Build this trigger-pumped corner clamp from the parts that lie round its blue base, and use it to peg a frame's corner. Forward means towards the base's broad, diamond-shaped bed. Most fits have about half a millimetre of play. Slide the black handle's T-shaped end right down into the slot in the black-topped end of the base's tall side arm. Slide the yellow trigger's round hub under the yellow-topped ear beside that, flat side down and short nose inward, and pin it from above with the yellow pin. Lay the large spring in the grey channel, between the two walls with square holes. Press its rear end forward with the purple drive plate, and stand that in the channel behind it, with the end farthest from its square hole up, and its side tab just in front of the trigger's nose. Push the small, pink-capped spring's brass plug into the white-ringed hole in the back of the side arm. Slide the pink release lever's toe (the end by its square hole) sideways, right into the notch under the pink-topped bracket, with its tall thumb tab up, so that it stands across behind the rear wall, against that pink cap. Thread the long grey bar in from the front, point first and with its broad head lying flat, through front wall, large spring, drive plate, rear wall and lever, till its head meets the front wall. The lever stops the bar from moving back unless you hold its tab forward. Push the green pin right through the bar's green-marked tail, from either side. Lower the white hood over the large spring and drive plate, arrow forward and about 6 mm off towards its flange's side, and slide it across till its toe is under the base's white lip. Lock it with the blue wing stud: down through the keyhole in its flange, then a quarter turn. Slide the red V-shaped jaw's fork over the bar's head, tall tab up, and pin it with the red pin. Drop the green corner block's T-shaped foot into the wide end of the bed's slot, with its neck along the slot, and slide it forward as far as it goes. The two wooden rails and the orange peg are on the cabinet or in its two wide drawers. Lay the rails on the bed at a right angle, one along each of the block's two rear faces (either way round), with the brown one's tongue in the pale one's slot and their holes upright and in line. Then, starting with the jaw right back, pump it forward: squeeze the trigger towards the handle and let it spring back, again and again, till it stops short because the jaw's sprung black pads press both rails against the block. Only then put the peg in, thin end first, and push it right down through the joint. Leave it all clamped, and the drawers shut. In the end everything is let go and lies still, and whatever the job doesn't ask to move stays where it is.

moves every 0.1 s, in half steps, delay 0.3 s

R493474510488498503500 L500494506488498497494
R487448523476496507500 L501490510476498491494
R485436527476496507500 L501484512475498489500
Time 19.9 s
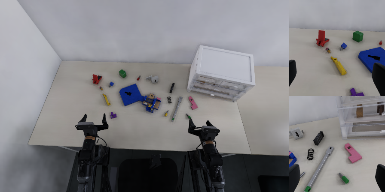C562 R573712318498535594598521494099 L425706326497525597600503503099

R482434541474496507500 L501480518475496489493
R479442551470496508500 L501484522471496487493
R479446555470498508500 L501486524471496487500
R475456563472498507500 L501488528473494485493
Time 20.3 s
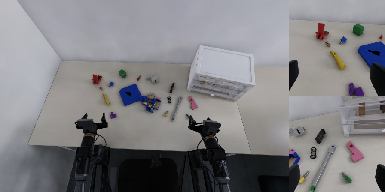C562 R572706320497544590597522493099 L425705327497535594600501503093

R476466571472500503500 L502490530473494485493
R474472577472500501500 L502492532471492485500
R474482581474502501500 L502496536471492487493
R472492584474502499500 L502500538471492487493
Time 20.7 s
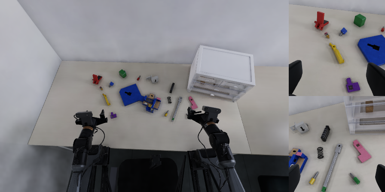C562 R569698328493558581596525491099 L425704330497549587600497505083

R470498584474500499500 L502502540471492489500
R481498557484500499500 L503500528480496493500
R479508555486500499500 L504504530480494493494
R473514561484500499500 L504510536478494493494
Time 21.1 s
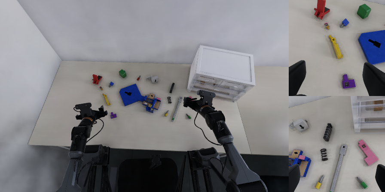C562 R563695343492572569596524485099 L425704336498565576599491511074

R468518574480502497500 L504514544474494491500
R479512553486502497500 L502508532482496495500
R478520549486502497500 L502514532480496495493
R475528555486502497500 L504522536476494493493
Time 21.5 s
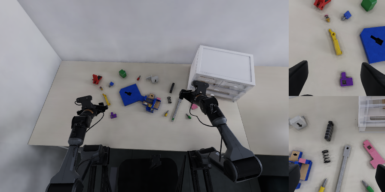C562 R559698353493580560596522483099 L426705341498575566598489516068

R467536568482502497500 L504522546474490491500
R476526547488500497500 L504516532482492493500
R478532543488502495500 L506524532480492493494
R476542545488502495500 L506530536478492493494
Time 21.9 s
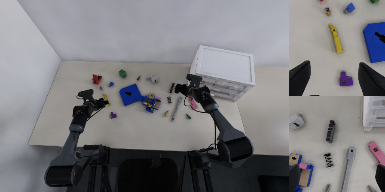C562 R555703362494585552596519479099 L426709346498583555598489519061

R473552555486504495500 L506538544472490493500
R475560555484504493486 L508546546472490493493
R479562555484506493486 L508550544470490494493
R481562553484506493493 L508554542470490494500
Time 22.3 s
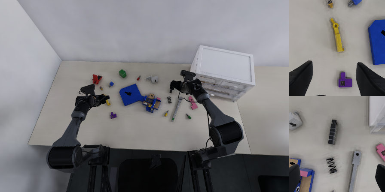C562 R551710370497589545596515477099 L426714352498590544596490525056

R487564551486508493477 L510558538470490494493
R490568549486508493477 L510562536470490494493
R494564546486508493489 L510562532472490495500
R496544532490506495500 L509544522480492497500
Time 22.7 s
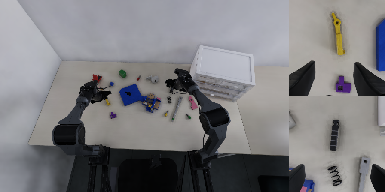C562 R548720378500593537596511473085 L426721358499596529595492531049

R497538524492506494477 L509538516484492497494
R499534520494504494477 L509534512486494497494
R501532518496504494489 L509534512486494497500
R501528514496504496500 L508530510486494499500
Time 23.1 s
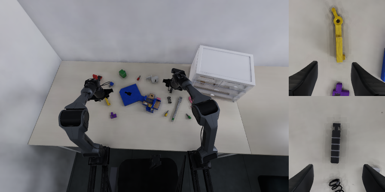C562 R546732385505596528594505468057 L427732363499599513593496537041

R501522512 L508524508488494499500
R501516512498502496500 L508520506490496499500
R499514512 L506518506492496498500
R499512512498502496500 L506516506494496498500
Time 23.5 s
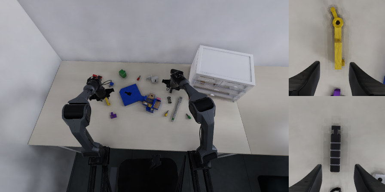C562 R547738387507597525594502465041 L427737365500600507592498539037

R501512510 L506516506494496498500
R500512508496502496500 L506514506494496498500
R500506506 L506510504494498498500
R500502504 L506504502
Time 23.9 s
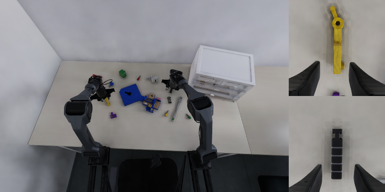C562 R546741388508597524593501464041 L427740366500600503591499541037

L506500502
R500496502 L506500502
R500496502 L506500502
R500496502 L506500500
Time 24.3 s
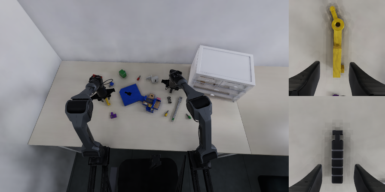C562 R546743389509597523593500464041 L427742366500600500591500541037

L504500500
hold
hold
hold
